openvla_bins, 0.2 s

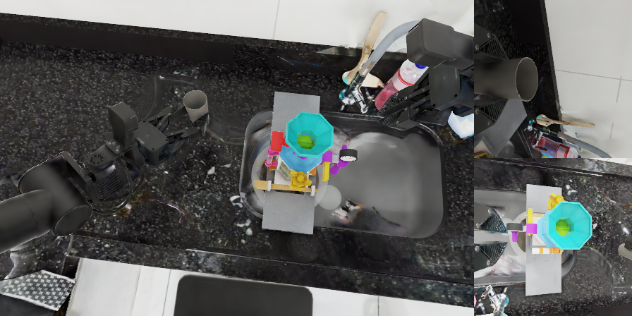R 269 -72 628, -34 25 91, 11 -95 31, 10. L -90 -102 797, 67 -53 52, 74 58 -35, 46. Camera 884, 0 -31 -95

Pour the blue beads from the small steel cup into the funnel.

128 128 128 128 128 128 24 139 137 115 126 135 143 70
